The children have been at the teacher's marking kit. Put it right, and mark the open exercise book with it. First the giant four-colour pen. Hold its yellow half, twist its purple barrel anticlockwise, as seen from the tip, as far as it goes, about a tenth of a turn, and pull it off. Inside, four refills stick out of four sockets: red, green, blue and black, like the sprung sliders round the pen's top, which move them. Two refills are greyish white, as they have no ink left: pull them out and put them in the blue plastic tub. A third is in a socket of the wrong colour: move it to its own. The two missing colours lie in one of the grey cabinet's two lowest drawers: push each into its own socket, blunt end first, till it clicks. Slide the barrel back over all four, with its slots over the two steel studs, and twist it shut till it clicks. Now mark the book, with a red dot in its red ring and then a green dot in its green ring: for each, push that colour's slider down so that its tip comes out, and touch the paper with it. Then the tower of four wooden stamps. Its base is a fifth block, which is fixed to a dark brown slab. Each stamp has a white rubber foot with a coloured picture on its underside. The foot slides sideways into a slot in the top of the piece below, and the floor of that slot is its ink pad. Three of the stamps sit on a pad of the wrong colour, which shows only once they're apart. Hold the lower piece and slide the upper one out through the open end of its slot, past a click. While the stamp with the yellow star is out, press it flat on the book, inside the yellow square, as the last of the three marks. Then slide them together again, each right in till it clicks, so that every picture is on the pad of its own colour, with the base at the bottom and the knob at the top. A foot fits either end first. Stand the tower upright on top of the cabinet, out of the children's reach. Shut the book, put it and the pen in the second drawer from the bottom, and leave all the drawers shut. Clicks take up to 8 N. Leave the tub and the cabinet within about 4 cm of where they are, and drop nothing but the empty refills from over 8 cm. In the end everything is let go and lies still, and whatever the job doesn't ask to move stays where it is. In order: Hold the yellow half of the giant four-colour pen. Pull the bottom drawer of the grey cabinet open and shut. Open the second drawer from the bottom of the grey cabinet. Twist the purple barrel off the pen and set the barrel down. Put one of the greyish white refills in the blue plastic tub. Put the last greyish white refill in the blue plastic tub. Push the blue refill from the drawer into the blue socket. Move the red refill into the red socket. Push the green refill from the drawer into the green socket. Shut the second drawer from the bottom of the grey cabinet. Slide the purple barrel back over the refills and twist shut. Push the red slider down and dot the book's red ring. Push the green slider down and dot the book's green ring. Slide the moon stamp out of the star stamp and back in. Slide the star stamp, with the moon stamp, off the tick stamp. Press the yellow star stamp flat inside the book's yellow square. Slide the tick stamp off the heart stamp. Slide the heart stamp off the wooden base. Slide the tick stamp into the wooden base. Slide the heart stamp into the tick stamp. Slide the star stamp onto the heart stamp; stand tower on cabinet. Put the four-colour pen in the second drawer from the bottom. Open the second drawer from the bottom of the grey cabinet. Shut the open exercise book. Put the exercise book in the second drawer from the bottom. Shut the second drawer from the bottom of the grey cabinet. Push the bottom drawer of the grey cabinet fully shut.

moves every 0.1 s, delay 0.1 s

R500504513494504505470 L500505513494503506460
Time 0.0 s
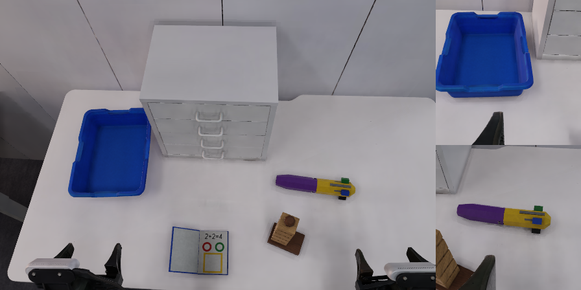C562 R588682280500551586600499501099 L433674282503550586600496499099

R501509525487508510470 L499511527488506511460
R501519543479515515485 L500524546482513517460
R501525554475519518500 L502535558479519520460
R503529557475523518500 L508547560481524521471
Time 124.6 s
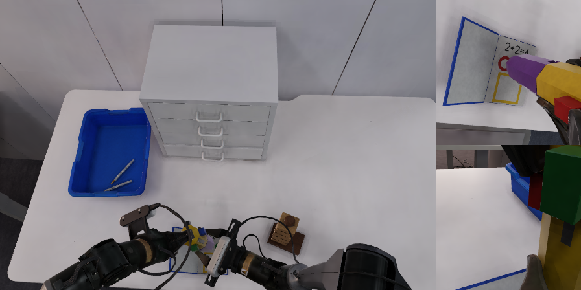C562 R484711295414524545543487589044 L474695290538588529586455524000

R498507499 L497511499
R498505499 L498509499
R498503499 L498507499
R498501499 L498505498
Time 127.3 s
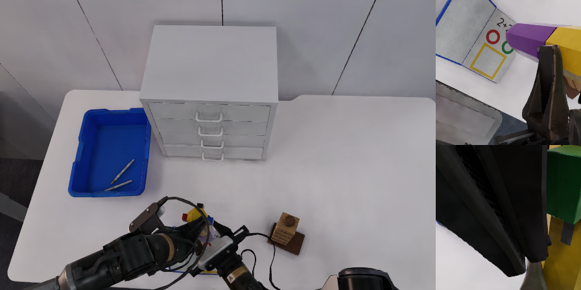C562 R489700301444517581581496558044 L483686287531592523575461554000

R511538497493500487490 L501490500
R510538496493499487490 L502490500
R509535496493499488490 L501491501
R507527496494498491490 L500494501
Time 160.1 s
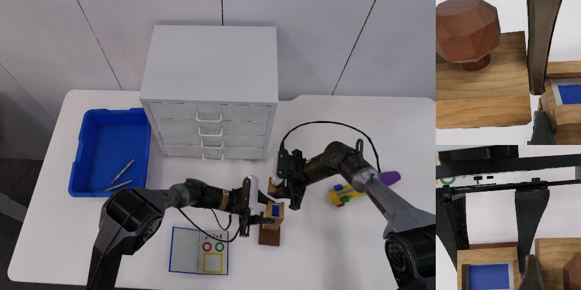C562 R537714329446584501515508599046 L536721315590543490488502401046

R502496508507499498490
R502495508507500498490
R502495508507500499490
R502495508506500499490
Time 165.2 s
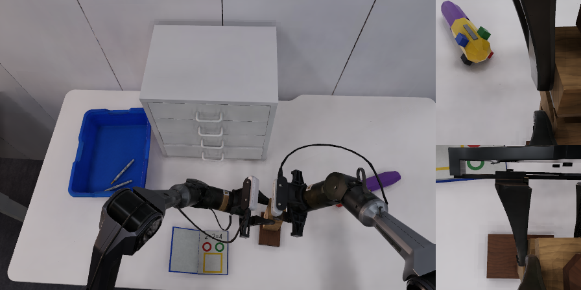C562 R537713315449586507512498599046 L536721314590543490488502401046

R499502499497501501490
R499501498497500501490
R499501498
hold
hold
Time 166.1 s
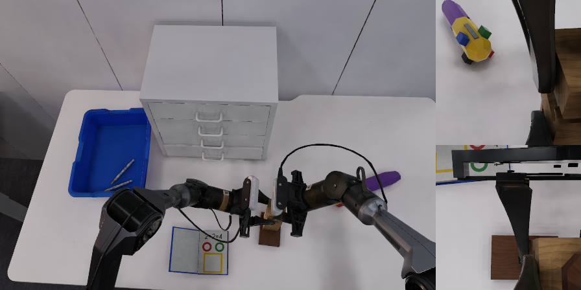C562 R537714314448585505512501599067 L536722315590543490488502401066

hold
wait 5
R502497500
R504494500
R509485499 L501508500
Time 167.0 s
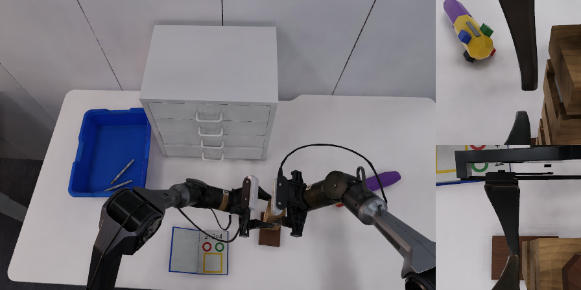C562 R537713314448585505512502599069 L536722315590543490489502401069

R514477499 L501517500
R516488502502500503500 L502524500
R516505504503500506500 L502528500
R510509503503499505500 L501519499
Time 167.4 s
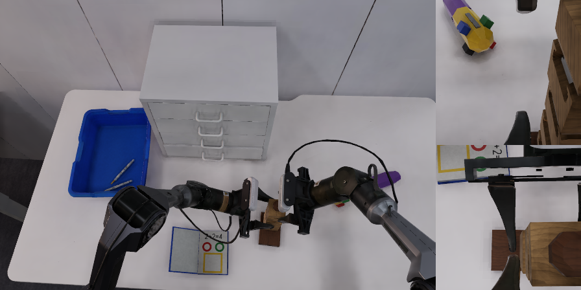C562 R541710315446584506512501599069 L536728315589544491489501401069

R504507501502499503500 L501509499
R501503501 L501502499
R501503500
R501503500
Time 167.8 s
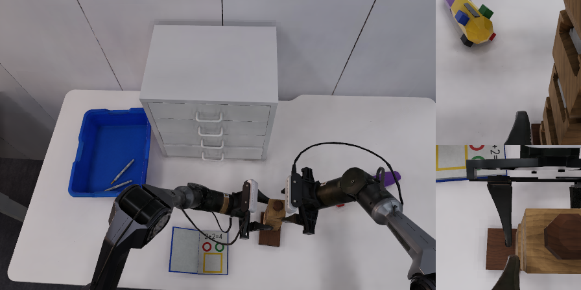C562 R542711315443582506510500599069 L536730315590544491489501401069

R501503500 L501501498
R501503500 L501501499
hold
hold
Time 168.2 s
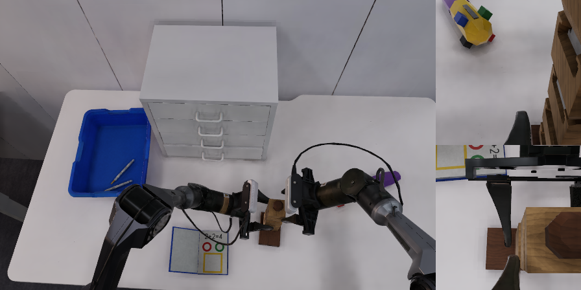C562 R542711315443582506511500599069 L536730315590543490489501401069

hold
hold
R496507497 L500501493501500500460
R492515494 L499501487501500500460
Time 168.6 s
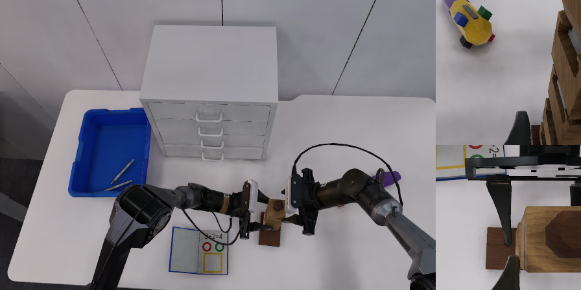C562 R542712315443582506511500599069 L536730315590543490489502401055

R488520495 L499501487500500500460
R485521498 L498501491499500501460
R486517501 L499501492499501501460
R488513501 L499501492499501501460
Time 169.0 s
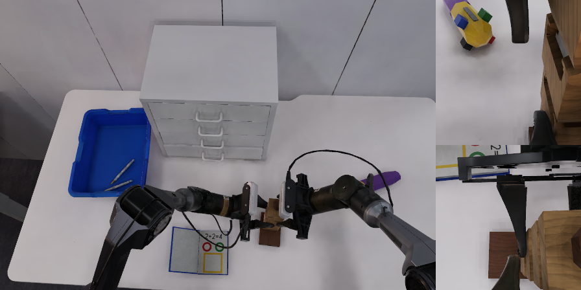C562 R539718314444582507512500599069 L536730314590542492490502401046

R492507500 L499501492
R495503499 L499501492
R497500499 L499501494
R498500498 L499501496
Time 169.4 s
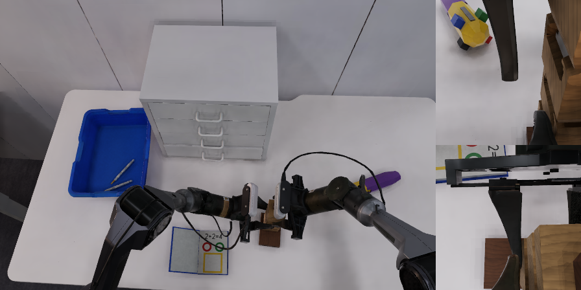C562 R537721315443582507512500599069 L536730313590542491489502401046

R499500498 L499501498
hold
R500500500500500500460
R500500500500500500460
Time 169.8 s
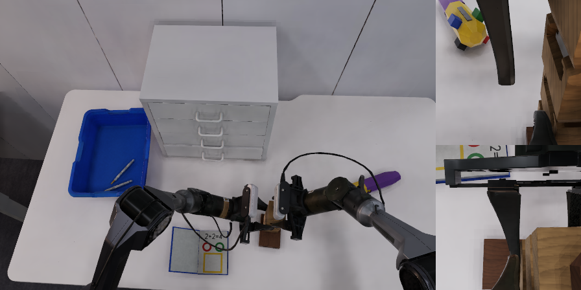C562 R537721314443582507512500599062 L536730312590542491489502401046

R500500500500500500460
R500499502501501500460
R500499502500501500460
R500499501500501500460
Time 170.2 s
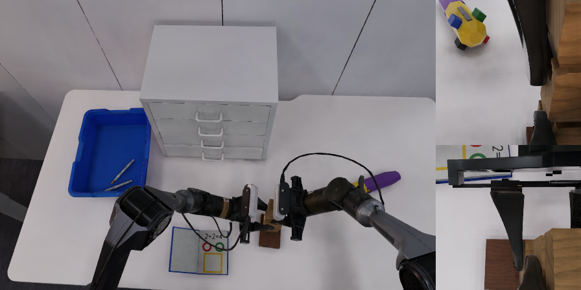C562 R537721314443582506511500599046 L536730312590542491489502401046

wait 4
R500499504
R501499506
R501498510502501500490
R501497514503501500490
R501496516504501500490
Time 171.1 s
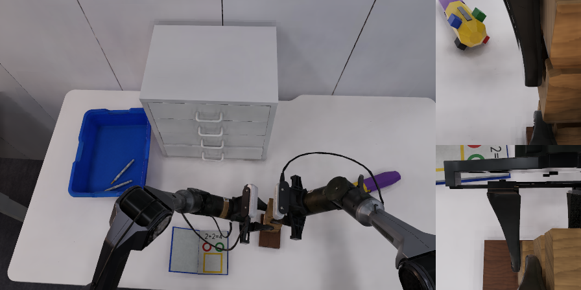C562 R536721315443582507512500599046 L536730312590542491489502401046

R501496517504501500490
R501495517504501500490
R502495516504501500490
R502494519504502500490
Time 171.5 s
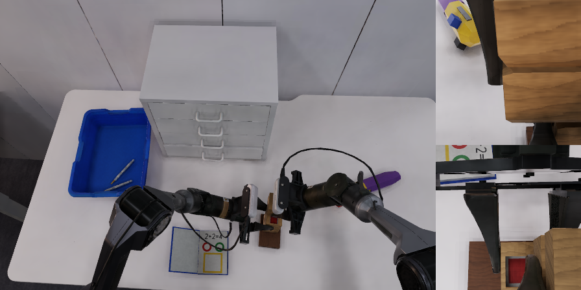C562 R537721319444582510514498599046 L536730312590543491489502401046

R502493521505502500490
R502492522506502500490
R503491523506502500490
R503492519505502500490
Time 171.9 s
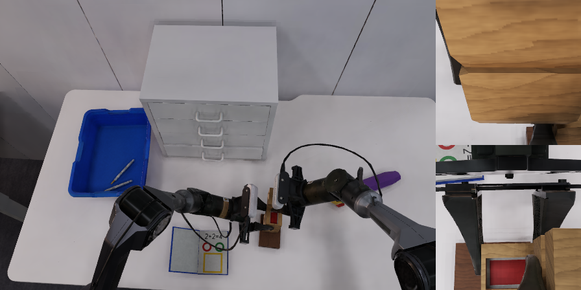C562 R537720323444582513515495599046 L536730312590543491489502401046

R502496511
R501499504
R501500502
R501499502
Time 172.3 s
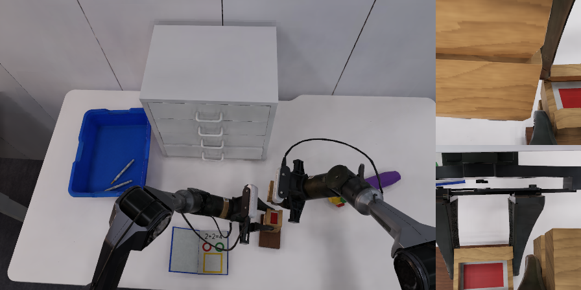C562 R538718327444581517517491598046 L536730312590543491489502401046

R501499502
R501499502
hold
hold
hold
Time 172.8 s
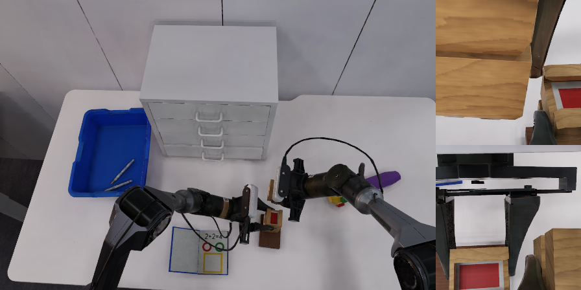C562 R538718327445581518517491598046 L536730312590543491489502401046

hold
hold
R503499500496505504490
R506497501492511508490
R509495503486519514490
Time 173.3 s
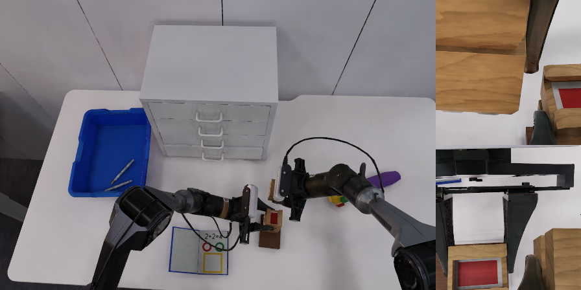C562 R539718328444581518520492598046 L536730312590543491489502401046

R509494502481525519490
R508494500479527523490
R506495498478526524490
R505496498477525525490
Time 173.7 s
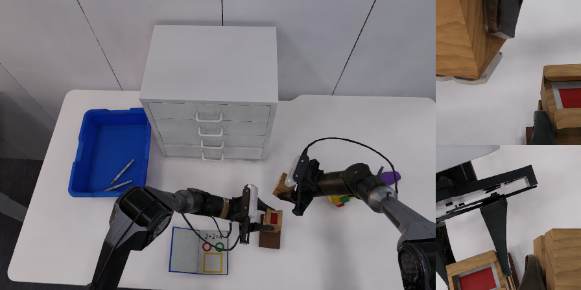C562 R544717330435573521545515588046 L536730312590543491489502401046

R504497499476524526490
R506498503476524527490
R509498508477523527490
R514496513478523528490
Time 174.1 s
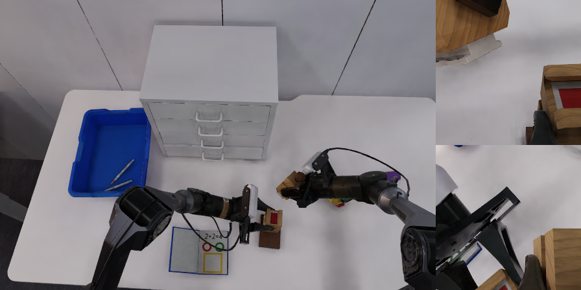C562 R548717331422557526559553561046 L536730312590543491489502401046

R518495517479523528490
R512494511486516520490
R504494504493508512490
R498494500498502506490
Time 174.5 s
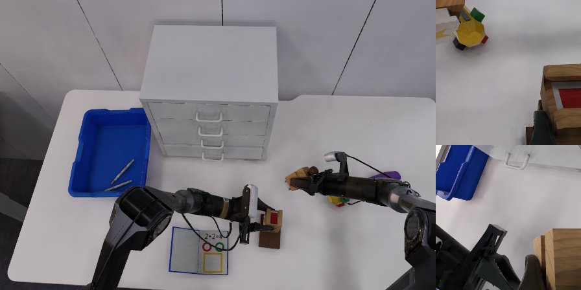C562 R553718335418546534556574538046 L536730312590543491489502401046

R496495497499500504490
R495496497499500504490
R496496498500499503490
R496497498
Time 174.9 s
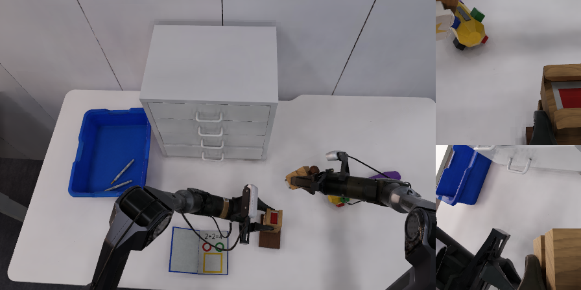C562 R553717335417544534555575537046 L536730312590543491489502401046

R498499498
hold
hold
hold
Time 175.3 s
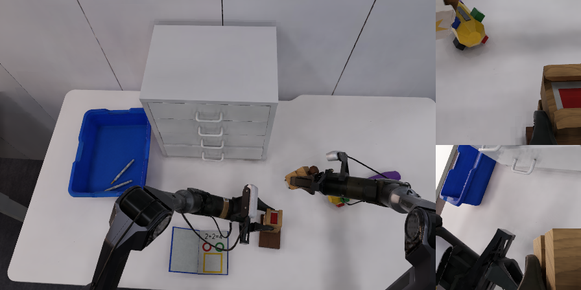C562 R552716335416542534553576537046 L536730312590543491489502401046

hold
R497497488502495494490 L500499500500500500525
R493495476503489487490 L500499500500500500525
R490493460507481477490 L500499500500500500520
R490493450509476470490
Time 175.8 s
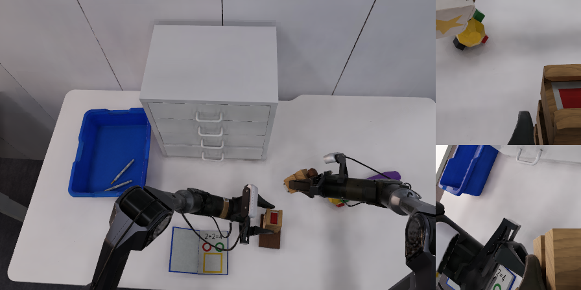C562 R551715330417547528555572542046 L536730312590543491489502401067

R487494447513471468490 L495497501
R485495448515468467490 L489495501
R480495450517464469490 L480492502
R475495452518462471490 L474488502
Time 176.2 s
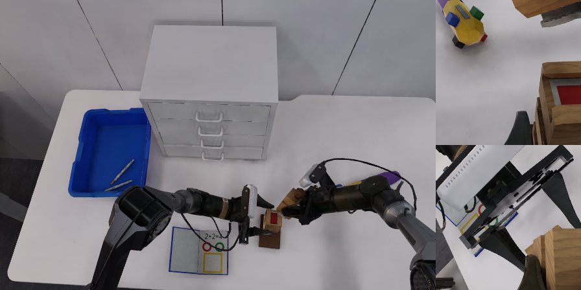C562 R542711309432573504550543575046 L534730312589544491489501401069

R470494457520461474490 L476486507
R466493462521461477490 L480485510
R460496469523465481490 L489491523
R456498474525470484490 L496496534
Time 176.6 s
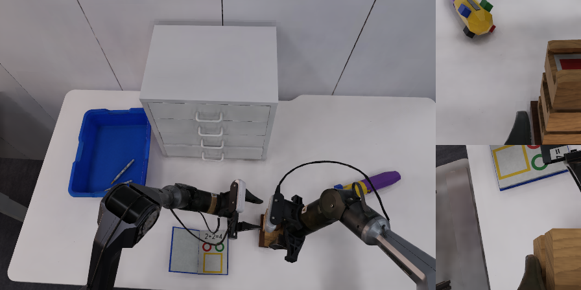C562 R532711293454588489518522596046 L527728316589544492490501401069

R450504483526479489490 L501498537
R444509491526487494490 L501500532
R439517501523497502490 L500499517
R435522507521504509490 L500497506
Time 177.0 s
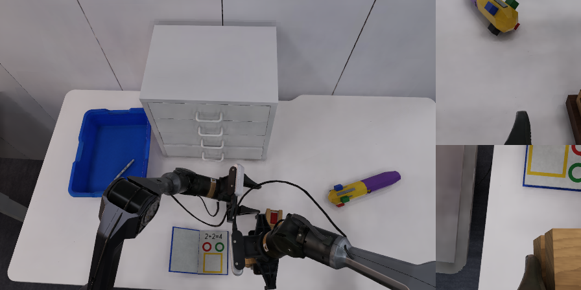C562 R518714283472596499492499600046 L527729327590544492490502400069

R436529512514512518490 L500496500
R437533513507516524490 L500496499
R446540506495519528490 L500496500
R454543498485520530490 L500496500
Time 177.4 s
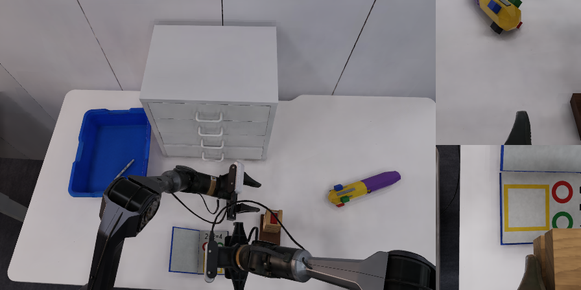C562 R502728286463592516507486599046 L527729328589544491490501401069

R468525498488513524490 L500496500
R478505500492508516490 L500498500
R483492502498502511490
R485490501500499508490
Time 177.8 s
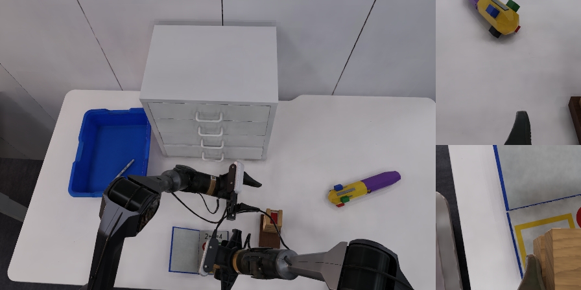C562 R496739285450586514525499597046 L527728328590542491489501401069

R487490500500498507490
R487491500500498506490
R489492500500499505490
R492494501500499504490
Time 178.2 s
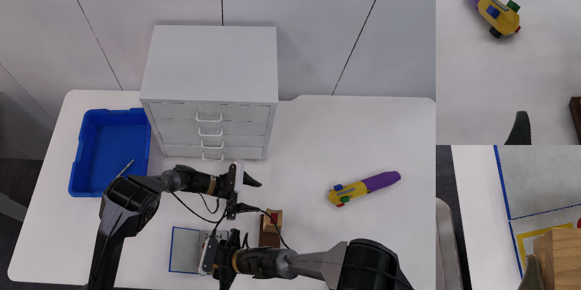C562 R494738285447584513524500597046 L527728328590542491489502401069

R496496501
R498498501
hold
hold
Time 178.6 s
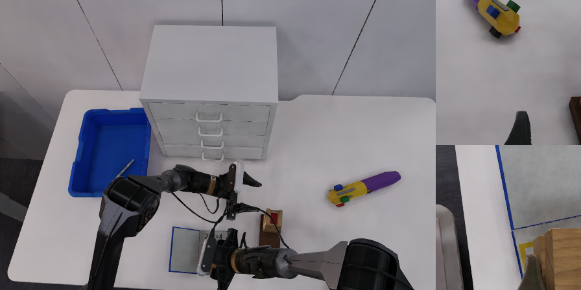C562 R492737285445582513523500597046 L527728328590542491489502401069

hold
R500504500500496500490
R500509500500491500490
R500515499500492500490
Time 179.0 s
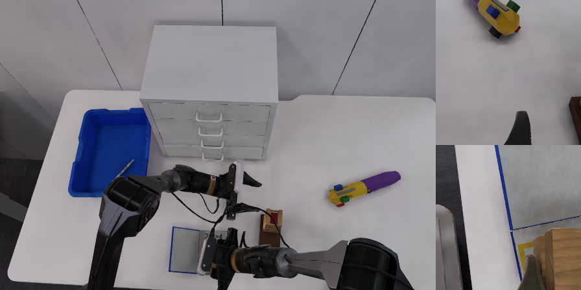C562 R492737286444582512521500598046 L527728328590542491489502401069

R500518499500495499490
R500516500
R500513499
R501510500
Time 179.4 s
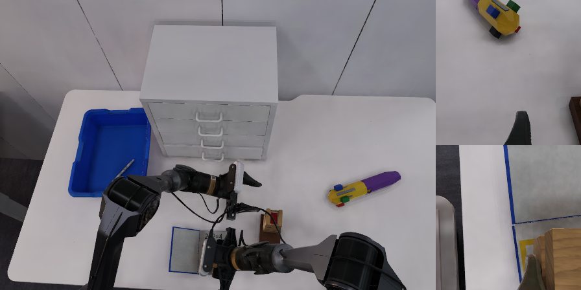C562 R492743286444582509515500599046 L527728328590542491489502401069

R503509499
R505510498499500498490
R507511497499500497490
R507510497499500497490
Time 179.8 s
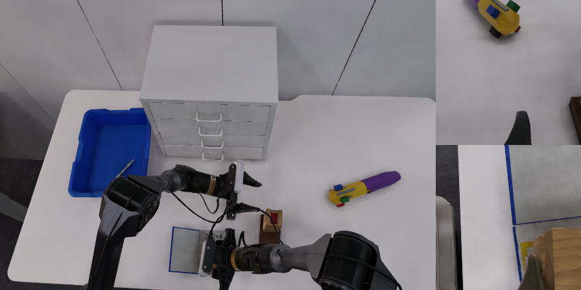C562 R492744286444582509514500599046 L527728328590542491489502401069

R506507498
R507507498
R507507497
R506507497
R506507497
R506507498
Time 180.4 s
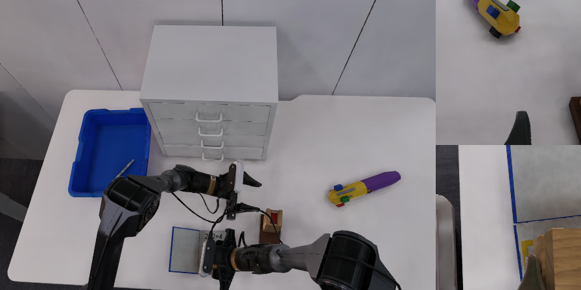C562 R492744286444582509514499599046 L527728328590542491489502401069

R506507498
R506506498
R506506498
R506506499499501497490
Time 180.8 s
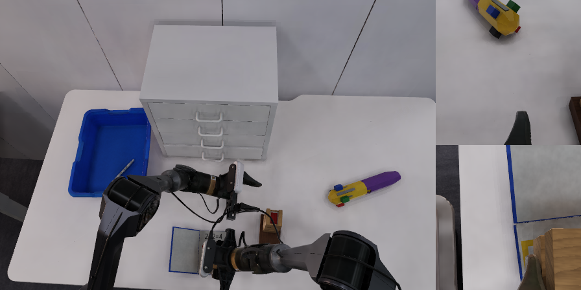C562 R492744286443582508514499599046 L527728328590542491489502401069

R505505499
R505505499
R502498500500501499490
R499491501500502500490
R500480501500506500490
R500468501500510501490
R516451505509504497490
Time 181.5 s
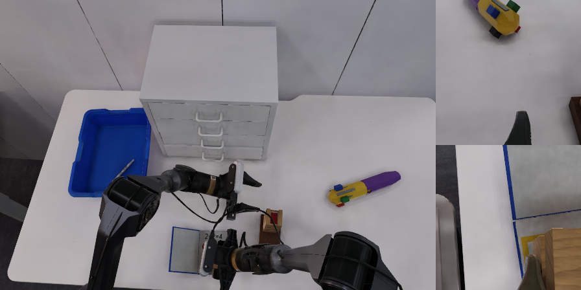C562 R494744285447584510518500598046 L527728328590542491489502401069

R529437510516498496490
R543432516521494493490
R550435519522493491490
R555442524520495490490
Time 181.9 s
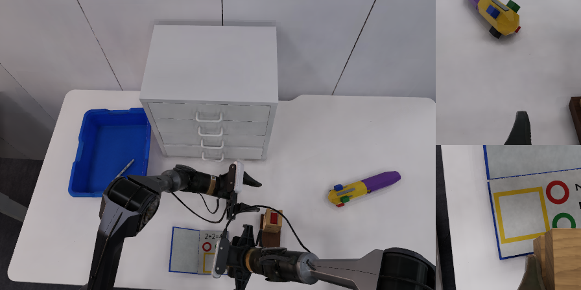C562 R507729288457587522517484597046 L527728328590542491489502401069

R557447529517498490490
R556453540512503491490
R554458549509506492490
R543466561503508496490
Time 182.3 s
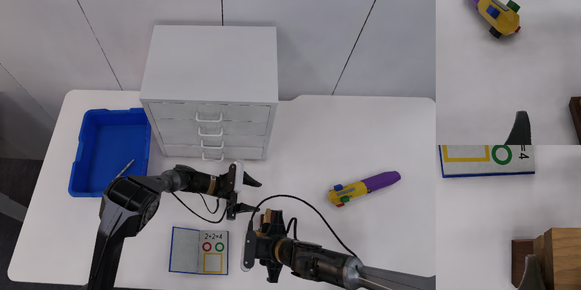C562 R529717297472590534512468594046 L527728328590542491489502401069

R532470570500510499490
R522481576498509504490 L498503493
R518492579496508507490 L495506485
R516505578495506510490 L495512473
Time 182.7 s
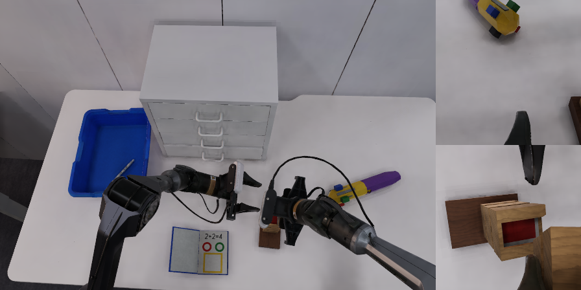C562 R543714317481593532523473593046 L527729327590543491489502401069

R514512577496504512490 L496515463
R509523573496501516490 L501513463
R505530569496499518490 L505511466
R496538563497496522490 L505505479
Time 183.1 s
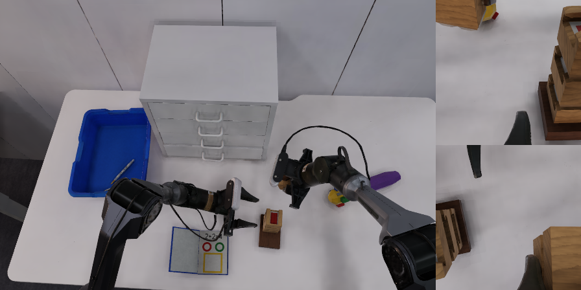C562 R549725339471593521532489594046 L525735317590543490489501401069

R489542558499494525490 L503501489
R488531542503495520490 L501499495
R490517530506496514490 L500500496
R492504521507498507490 L500500496
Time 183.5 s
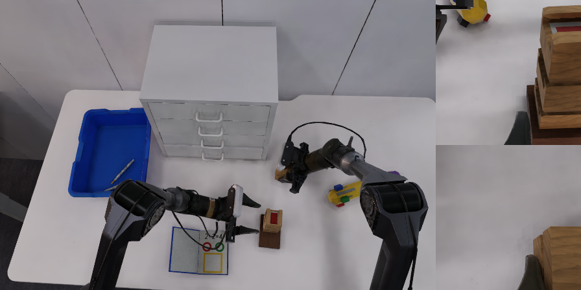C562 R549745353450586513531504595046 L526735314590543491489502401069

R494499518507498504490 L500499497
R497497514505499502490
R499496511504500500490
R500496510504500499490
